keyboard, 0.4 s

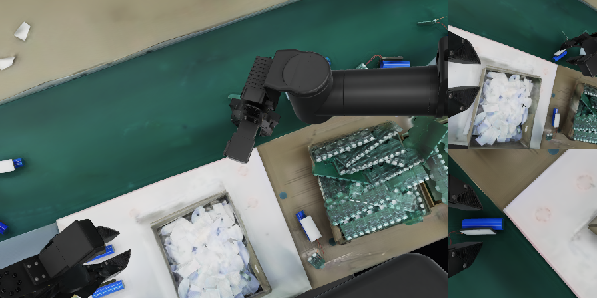R 57 982 296, 0 100 0, -93 0 37, 46. L -177 767 22, 41 86 29, 57 0 -82, 33. Camera 1030, 0 97 24, 100 0 0

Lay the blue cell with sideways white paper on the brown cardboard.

R> a1 f31 q1 j1
